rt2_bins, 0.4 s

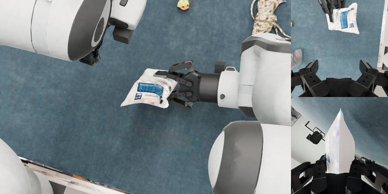R 390 4 110, -13 95 -30, -73 -30 -61, 37. L 375 131 347, 0 0 -100, -100 1 0, 85. Camera 125 -43 1022, 23 8 -97, 32 -95 0

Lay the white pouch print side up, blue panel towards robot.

0 129 128 116 113 74 144 254 128 128 127 128 128 128 0
